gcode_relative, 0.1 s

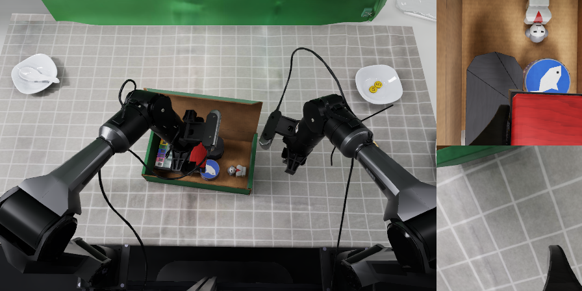R 250 -155 98, -6 11 -99, 93 -37 -9, 26. L 245 65 122, -8 -34 -94, -99 15 3, 76. Camera 2 2 856, 34 2 -94, 2 -100 -2

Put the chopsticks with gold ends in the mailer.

T1 G91 G1 X2.7 Y-13.5 Z-2.0 A0.1 B0.1 C-1.9 S25.9
T2 G91 G1 X-1.3 Y-14.1 Z-0.7 A-0.4 B0.3 C-0.3 S64.1
